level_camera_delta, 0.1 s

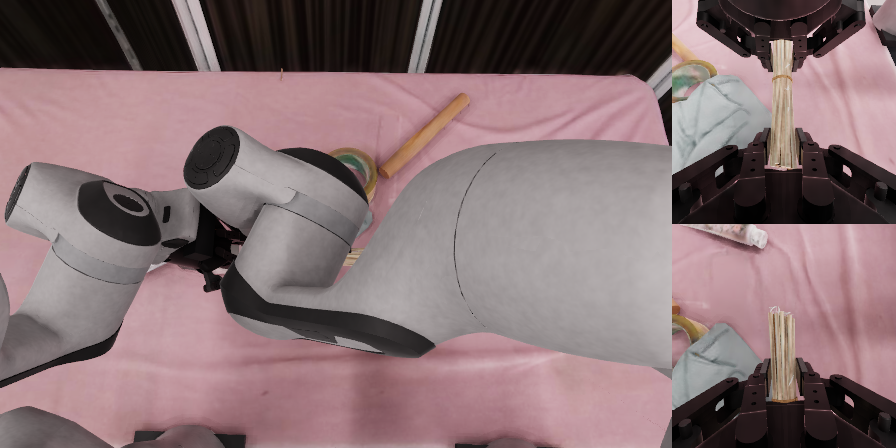R -6 736 232, 34 94 0, 1 0 -100, 25. L -116 739 230, 67 74 1, 1 1 -100, 25. Camera 871, 1 93 36, 100 -1 0

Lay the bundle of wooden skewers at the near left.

R499500499500500500531 L500500500500500500475
